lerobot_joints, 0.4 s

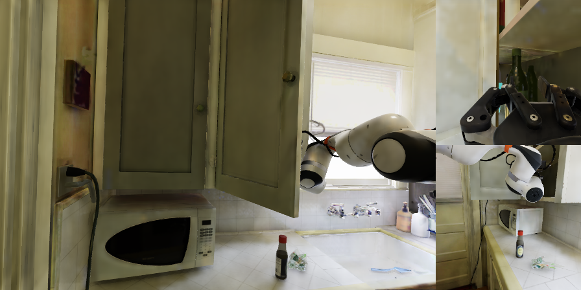R joints -23 30 0 -83 123 100 58, 812 -113 512, 67 62 41, 68 -73 0, 46. Camera 89 516 529, 84 -55 0, -54 -84 5
{"j1.pos": -23.1, "j2.pos": 30.2, "j3.pos": 0.1, "j4.pos": -83.3, "j5.pos": 122.5, "j6.pos": 99.6, "j7.pos": 57.9, "grip.pos": 53}

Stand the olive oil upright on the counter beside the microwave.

{"j1.pos": -21.7, "j2.pos": 30.6, "j3.pos": 0.3, "j4.pos": -81.2, "j5.pos": 122.7, "j6.pos": 101.8, "j7.pos": 58.6, "grip.pos": 53}
